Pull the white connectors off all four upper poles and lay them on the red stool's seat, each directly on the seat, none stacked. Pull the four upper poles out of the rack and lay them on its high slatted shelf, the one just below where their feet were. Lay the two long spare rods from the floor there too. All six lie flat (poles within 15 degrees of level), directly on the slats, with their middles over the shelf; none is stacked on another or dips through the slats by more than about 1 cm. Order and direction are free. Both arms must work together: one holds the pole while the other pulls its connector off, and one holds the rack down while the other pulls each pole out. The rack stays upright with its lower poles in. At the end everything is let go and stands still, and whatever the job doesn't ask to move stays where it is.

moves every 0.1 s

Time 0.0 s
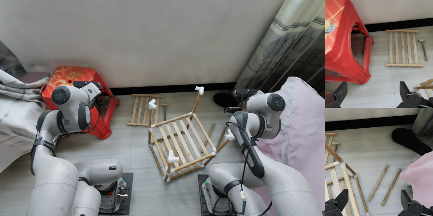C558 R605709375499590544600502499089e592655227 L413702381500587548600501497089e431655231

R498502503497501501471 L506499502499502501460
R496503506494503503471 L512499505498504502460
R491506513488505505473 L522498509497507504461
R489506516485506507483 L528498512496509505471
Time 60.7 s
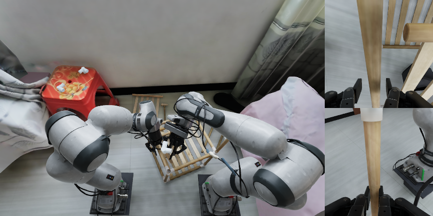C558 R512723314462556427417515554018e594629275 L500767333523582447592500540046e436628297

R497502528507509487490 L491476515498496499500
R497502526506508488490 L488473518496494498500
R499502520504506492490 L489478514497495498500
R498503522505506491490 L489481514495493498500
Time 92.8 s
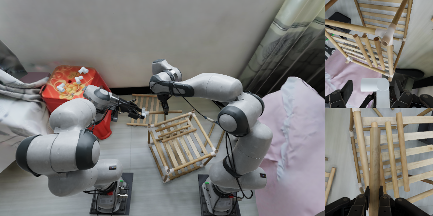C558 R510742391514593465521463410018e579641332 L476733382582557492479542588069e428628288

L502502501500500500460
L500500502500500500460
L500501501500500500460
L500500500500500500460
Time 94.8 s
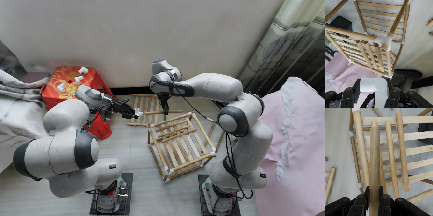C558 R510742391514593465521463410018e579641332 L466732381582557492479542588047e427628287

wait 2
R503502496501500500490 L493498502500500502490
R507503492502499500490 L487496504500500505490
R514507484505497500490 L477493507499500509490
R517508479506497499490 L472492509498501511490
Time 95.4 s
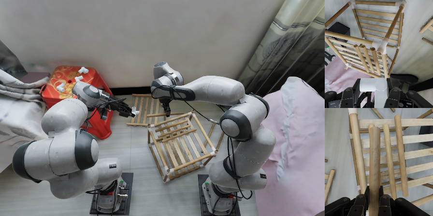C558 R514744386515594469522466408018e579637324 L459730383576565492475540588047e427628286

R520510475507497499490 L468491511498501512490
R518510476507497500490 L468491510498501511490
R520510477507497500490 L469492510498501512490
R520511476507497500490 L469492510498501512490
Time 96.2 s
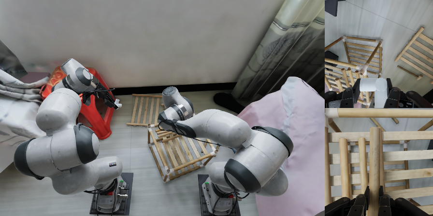C558 R530752366519598491530486406018e575629283 L431722393548587488464532588047e427628289

R515510481506497501490 L469492510497501512490
R514509483506497501490 L469492511497500512490
R512510485505497501490 L469491511498501512490
R510510486504497501490 L469490511498501512490
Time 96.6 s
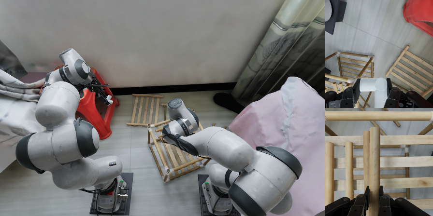C558 R535756359519598500534494406018e575631268 L418719397531594485460527587047e426628294

R508512489504498501490 L469490510498500512490
R507512491504498500490 L469491511498500512490
R504512492503498500490 L469491510498501512490
R503512494 L469491511498501512490
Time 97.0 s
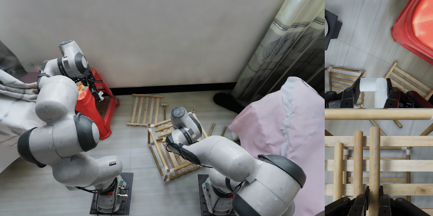C558 R539761355519598505536498407018e576633263 L404715402513598483456521587047e424628299

R501511496 L469491511498500512490
R500512497501499500490 L469491511498500512490
R499511498 L469490511498501512490
R500511498 L469490511498501512490
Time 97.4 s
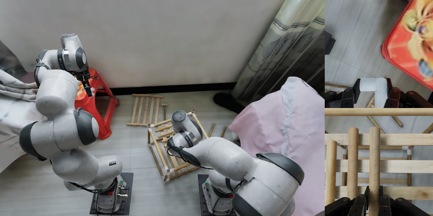C558 R539766354519598507537499407018e576632264 L391711406495598481453514587047e423629304

R500509499 L469491511498500512490
R499509500501500500490 L470492511498500512490
R499505500501499500514 L472493510498500511490
R498503499500499500512 L474493509498500510490
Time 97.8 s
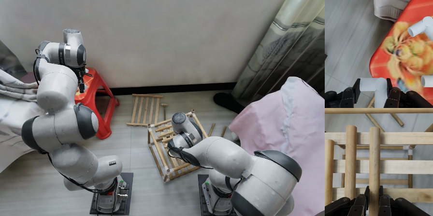C558 R539768354518598508537500407022e575632266 L378708411478595479452508587047e421630309

R499503499500500500512 L477495509498500510490
R500503498499500500505 L479496509498500509490
R500502498 L482499508498501508490
R500502498 L482501507499500508490
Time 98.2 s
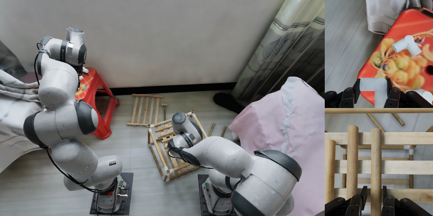C558 R539768355518598508537501407030e575632266 L369706414466591477451504587047e420631314

R500502498 L485505506499500507490
R500502498 L488508506499501506490
R500502498 L491510505500500504490
R500502498 L494510504500500503490
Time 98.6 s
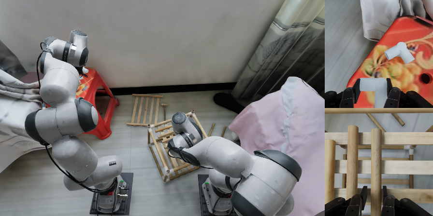C558 R539768355518598508537501407030e575632266 L364710416459588476451501587047e419632317

R500502498 L498507502
R500502498 L499506502
R500502498 L499506502501500501490
R500502498 L498507502
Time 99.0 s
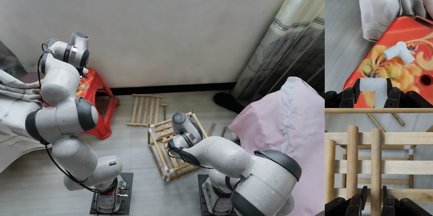C558 R539768355518598508537501407030e575632266 L363712416457587476451501587047e419632317

R500502498 L499508502
R500502498 L499507502500500501490
R500502498 L499506501
R500502498 L500504501500500501519
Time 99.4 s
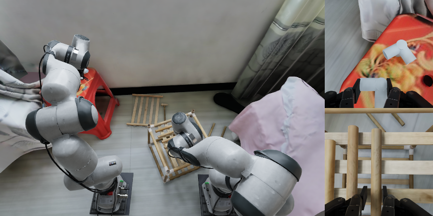C558 R539768355518598508537501407030e575632266 L362715416457587475451500587047e418632318

R500502498e496501499 L501501501500500500519
R500502498e496501499 L501501502500500500519
R500502498 L501501502500500500511
R500502497
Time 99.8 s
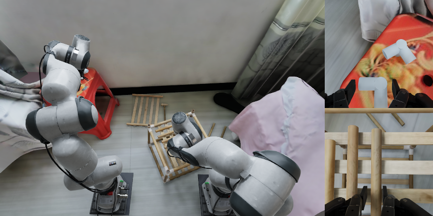C558 R539768355518598508537500407030e574632265 L362715416456586475451500587066e418633318

R500502497
R500502498
R500502498
R500502497
R500502497
R500502498
R500502498
R500502497
R500502498
R500502498
R501493498 L500491499
R502484499 L500481499
R508474505498498502500 L501465494
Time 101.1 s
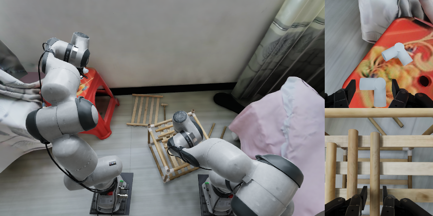C558 R541764355518598507537500407030e575633263 L362709416456586475451500587065e419632317

R512471509496497503500 L503457490
R520481516495496505500 L505465484
R523489518495496505500 L506478480
R527497520495496505500 L505489480500501499524
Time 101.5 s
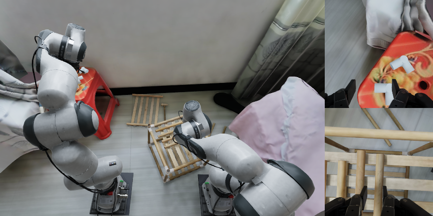C558 R550757361511599502542497409030e579633261 L364696410456586475451500587067e421630311

R526499520495496505500 L505489480501501499524
R525500521496496505500 L505490481501500500520
R526500521496496505500 L505492483500500500510
R526501520496496505500 L504494486
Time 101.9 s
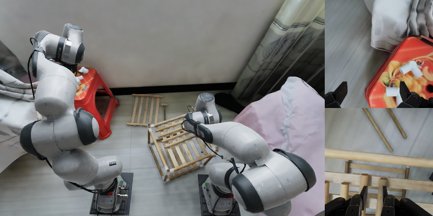C558 R562758369503600496547495412030e580630270 L365692402456587476451500587089e423628303

R526502521496496505500 L503493487
R526504521496496505500 L503494487
R526505521496495505500 L503495487
R525508520496495506530 L503496489
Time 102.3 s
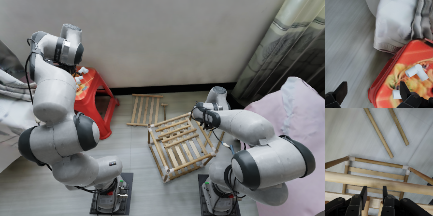C558 R573760376495599490553494415031e583628283 L366689397456587476451500587089e425628299

R525510520496495506530 L503496490
R523515518495495505528 L503496491
R521518518495495505519 L503497492
R518522517495494505509 L502498495
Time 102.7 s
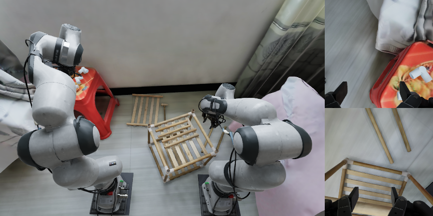C558 R583768383488598483559493420060e588629300 L367687394456587476451500587089e426628295

R518523517495494504500 L501500498
R516525516495494504500
R515525515495494504500
R516526514495494505500
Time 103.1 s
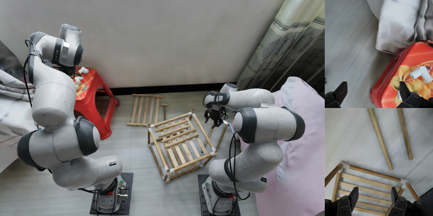C558 R590779388483595475567492426060e594633318 L367687394456587475451500587089e426628295

R516526514495494505500
R515527514495494505500
R515526514495494504500
R515526514496494504500
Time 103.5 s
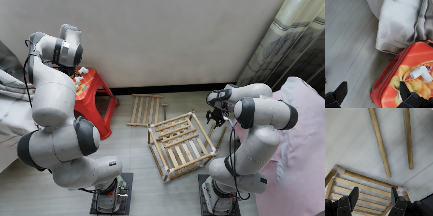C558 R597791393479592467573493432060e601642333 L367687394456587476451500587089e426628295

R515527514496494504500
R515527513496494505500
R514527514495494505500
R514524513496495504500
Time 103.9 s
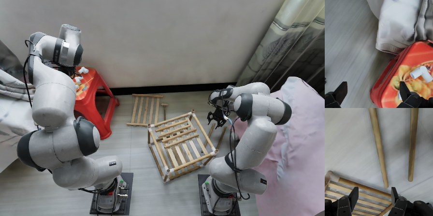C558 R603803397475588460579495439060e608653345 L367687394456587476451500587089e426628295

R513522511497495503500
R511519509497495503500
R510518508497496503500
R509517509497496503500
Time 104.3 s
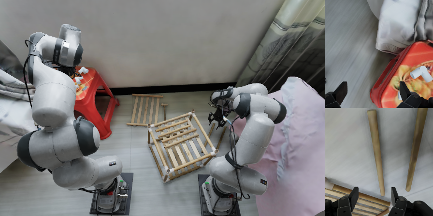C558 R607811400474585455583497444060e612663352 L367687394456587476451500587089e426628295

R509516507498496503500
R507514506498497502500
R507513505498497502500
R506512504498497502500
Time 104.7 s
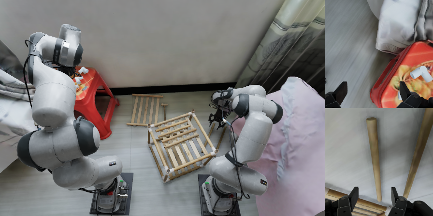C558 R609817402472583452586498448060e614670356 L367687394456587476451500587089e426628295

R505510505498498502500
R504506503
R503505503499498501500e497507505
R503505502e496507505
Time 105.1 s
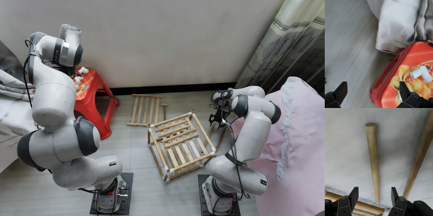C558 R611820402472582450587500450060e615675358 L367687394456587476451500587089e426628295

R502506503
R502506502499498501500
R504506502
R504505502
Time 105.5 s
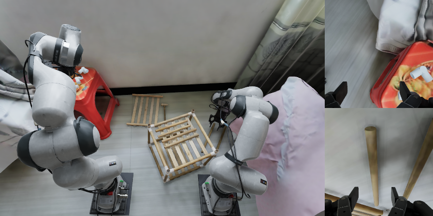C558 R612823403471581449587500451060e615678359 L367687394456587476451500587089e426628295

R502502502
hold
hold
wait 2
R498505498499499500490
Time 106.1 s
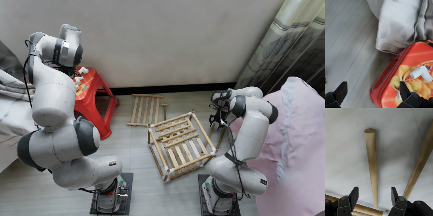C558 R612823403472581449588500452059e615679360 L367687394456587476451500587089e426628295

R496510496499500500490
R493518494500500500492
R493519494
R495512495
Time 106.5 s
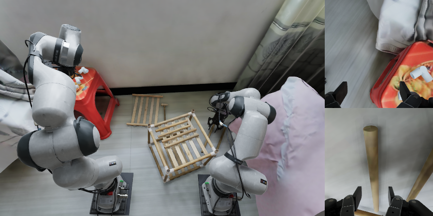C558 R609830400472581448588500452050e615682361 L367687394456587476451500587089e426628295

R496510497
R497509497
R496511496
R497510497
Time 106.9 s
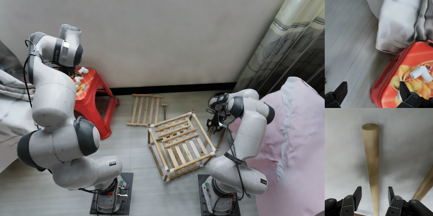C558 R608833399472581448588500452050e615683362 L367687394456587476451500587089e426628295

R498506498
R498506498
R498506498
R498506498
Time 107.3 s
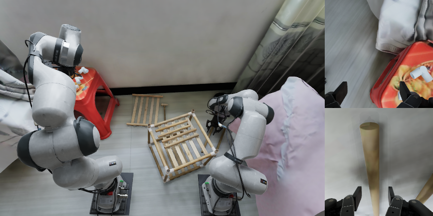C558 R607836398472581448588500452050e615685362 L367687394456587476451500587089e426628295

R497506498
R498506498
R498504499
hold
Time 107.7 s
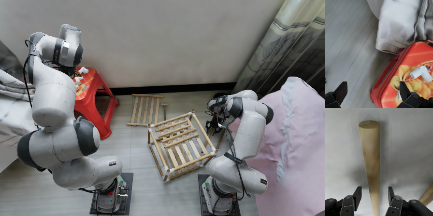C558 R607837397472581448588500452050e615685362 L367687394456587476451500587089e426628295

hold
hold
R500500501500500500460
R500500500500500500460
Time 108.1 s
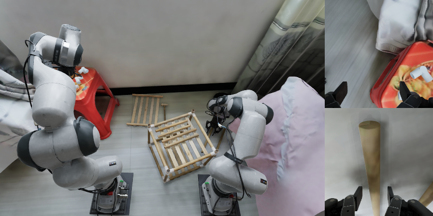C558 R607837397472581448588500452043e615685362 L367687394456587476451500587089e426628295

R500500500500500500460
R500500500500500500463
R500500500500500500472
R500500500500500500482
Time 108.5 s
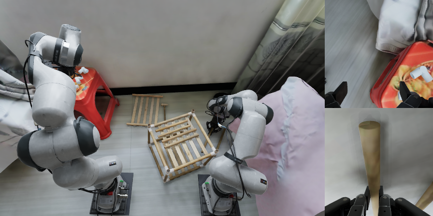C558 R606837397472581448588500452018e615685362 L367687394456587476451500587089e426628295

R500500500500500500482
R500500500500500500482
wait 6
R500496500
R500492500
R500486500
R500482499
R500485499
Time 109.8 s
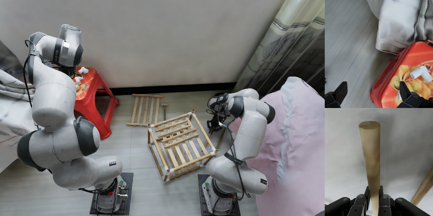C558 R607832398472581448588500452018e614681361 L367687394456587476451500587089e426628295

R500489499
R500496499
hold
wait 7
R498492498501497499490
